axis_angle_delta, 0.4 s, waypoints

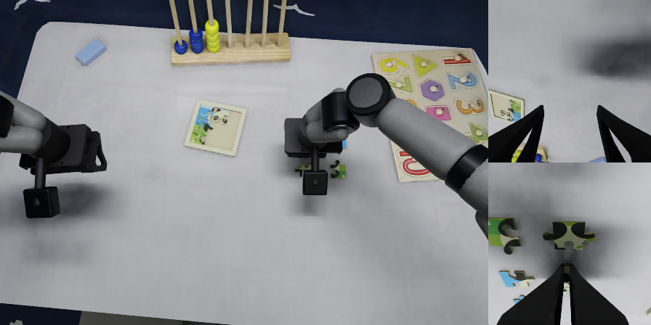R 455 -84 14, 6 -3 -100, 1 100 -3, 6. L 381 311 124, -1 -17 -98, 0 98 -17, 60. Camera 163 34 777, 33 1 -94, 1 -100 -1

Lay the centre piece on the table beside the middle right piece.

right position: 0.0 -0.1 0.1; rotation: -0.30 0.31 -0.90 0.2; gripper: 1.8
left position: 0.0 0.0 0.0; rotation: 0.04 -0.99 0.15 0.6
